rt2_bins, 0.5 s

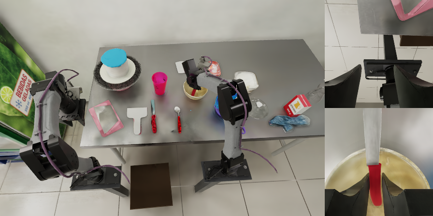R 479 -234 61, 59 -42 -69, -57 -82 1, 18. L 201 372 180, 13 0 -99, 2 -100 0, 50. Camera -169 12 890, 51 -3 -86, -6 -100 0

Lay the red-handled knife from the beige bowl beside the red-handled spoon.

0 129 135 187 140 104 135 255 128 128 128 128 128 128 109
